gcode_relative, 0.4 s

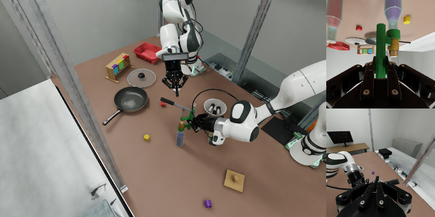R 580 -25 458, 41 75 -52, 88 -47 2, 0. L 512 25 253, 19 -86 -48, 97 23 -2, 21. Camera 1019 443 1100, -39 -52 -76, -80 61 0

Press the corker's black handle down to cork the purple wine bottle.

T1 G91 G1 X28.4 Y-10.4 Z-30.5 A0.2 B0.2 C-0.4 S0.2
T2 G91 G1 X0.0 Y0.0 Z0.0 A0.0 B0.0 C0.0 S0.0
